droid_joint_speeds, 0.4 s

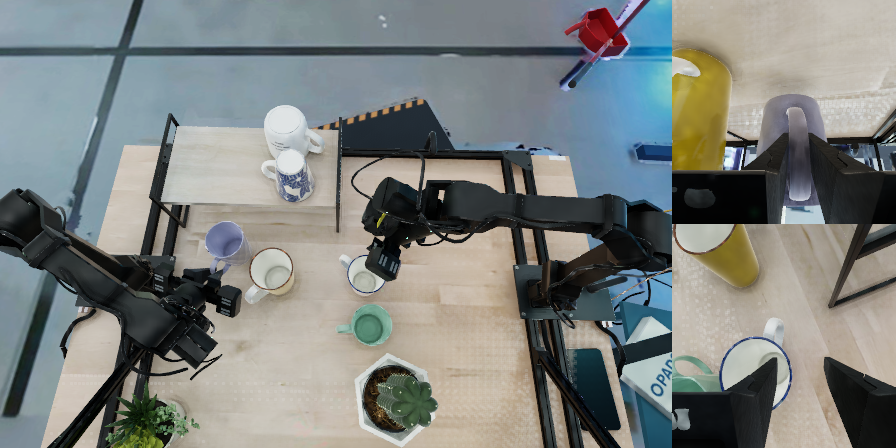R joints -13 94 73 -41 -4 11, 77 -64 163, 4 48 -88, 93 -34 -15, 34. L joints -36 77 38 -66 -44 64, 18 278 100, 68 -24 -69, 30 95 -4, 12. Camera -171 5 899, 36 2 -93, 3 -100 -1

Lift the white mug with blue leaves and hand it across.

[0.10, 0.04, 0.06, -0.15, 0.06, 0.22, 0.58, 0.12, -0.15, -0.19, 0.29, -0.01, 0.42, 1.00]
